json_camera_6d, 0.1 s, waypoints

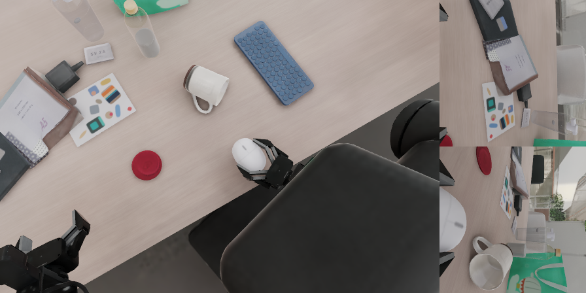R 73 19 772, -83 -50 26, 54 -83 14, 74. L -357 158 608, -38 -61 69, 89 -45 10, 107. Camera 833, 0 -17 -99
{"right": {"position": [0.073, 0.019, 0.772], "rotation": [-0.145, -0.259, -0.955, 0.543, -0.827, 0.142], "gripper": 0.074}, "left": {"position": [-0.357, 0.158, 0.608], "rotation": [-0.249, -0.652, -0.717, 0.890, -0.446, 0.096], "gripper": 0.107}}

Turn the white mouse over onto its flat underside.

{"right": {"position": [0.074, 0.021, 0.773], "rotation": [-0.342, 0.079, -0.936, 0.439, -0.868, -0.233], "gripper": 0.034}, "left": {"position": [-0.357, 0.158, 0.608], "rotation": [-0.249, -0.652, -0.717, 0.890, -0.446, 0.096], "gripper": 0.107}}
